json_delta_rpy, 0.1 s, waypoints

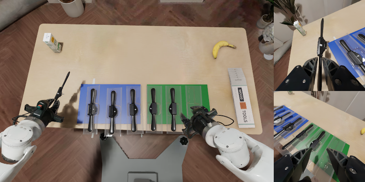R 435 -165 123, 55 32 -77, 60 -79 10, 42. L 442 411 125, 70 0 -71, -25 -94 -25, 12. Camera 293 32 854, 29 3 -96, 7 -100 -1

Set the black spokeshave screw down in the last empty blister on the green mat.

{"right": {"position": {"x": 27.5, "y": 32.2, "z": 30.2}, "rotation": {"roll": -3.9, "pitch": 2.0, "yaw": 13.4}, "grip": 0.53}, "left": {"position": {"x": 13.3, "y": -48.0, "z": 24.6}, "rotation": {"roll": 7.3, "pitch": -7.8, "yaw": -7.5}, "grip": 0.00}}
